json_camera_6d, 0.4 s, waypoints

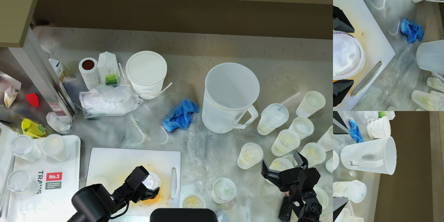R 368 143 1021, -23 -73 64, 97 -21 10, 107. L -66 273 1206, 51 -14 85, 70 64 -32, 88. Camera 1268, 1 -44 -90
{"right": {"position": [0.368, 0.143, 1.021], "rotation": [-0.058, -0.648, -0.759, 0.972, -0.208, 0.104], "gripper": 0.107}, "left": {"position": [-0.066, 0.273, 1.206], "rotation": [0.496, -0.759, -0.422, 0.701, 0.636, -0.323], "gripper": 0.088}}

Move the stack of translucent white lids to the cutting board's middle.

{"right": {"position": [0.368, 0.143, 1.021], "rotation": [-0.058, -0.648, -0.759, 0.972, -0.208, 0.104], "gripper": 0.107}, "left": {"position": [-0.130, 0.264, 1.232], "rotation": [0.476, -0.782, -0.403, 0.747, 0.601, -0.284], "gripper": 0.047}}
